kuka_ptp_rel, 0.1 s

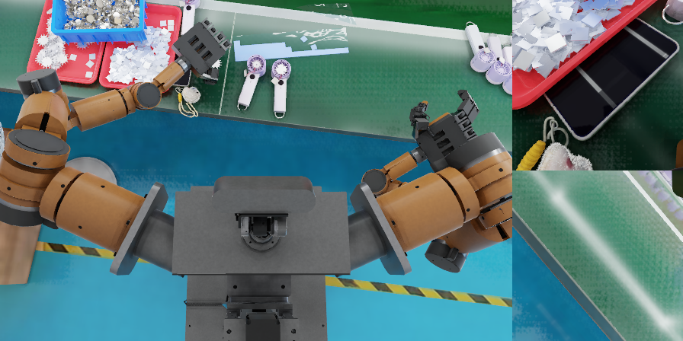R joints 85 -97 57 71 -106 -124 -44, 345 -558 140, 79 -1 -61, -1 100 -3, 91, tips -95 -65 156, -133 -160 151, -109 -180 149, -37 -91 43, -19 -109 35. L joints -123 -61 -33 74 -106 22 -103, 557 157 25, 11 14 -98, 99 -13 9, 63, tips -95 71 152, -112 136 153, -87 154 151, -37 90 43, -19 109 35. Camera -154 20 1358, 23 -1 -97, 0 -100 1

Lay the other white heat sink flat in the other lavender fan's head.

R: GRIP(90.8)
L: PTP_REL {A1 0.14, A2 -0.19, A3 -0.17, A4 -0.51, A5 1.32, A6 -0.12, A7 -1.17}
L: GRIP(62.0)
